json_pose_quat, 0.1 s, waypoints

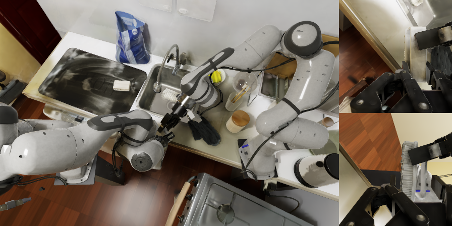R 79 24 121, -63 63 -45, -22 41 88, 63. L 44 5 122, 49 -24 -84, 41 -78 47, 31. Camera -245 -2 1070, 41 -1 -91, -2 -100 0
{"right": {"position": [0.079, 0.024, 0.121], "rotation": [0.234, 0.273, -0.807, -0.469], "gripper": 0.063}, "left": {"position": [0.044, 0.005, 0.122], "rotation": [0.192, 0.920, 0.269, 0.211], "gripper": 0.031}}

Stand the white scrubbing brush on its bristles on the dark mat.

{"right": {"position": [0.081, 0.022, 0.120], "rotation": [0.235, 0.272, -0.808, -0.467]}, "left": {"position": [0.043, 0.005, 0.123], "rotation": [0.195, 0.919, 0.270, 0.210], "gripper": 0.000}}
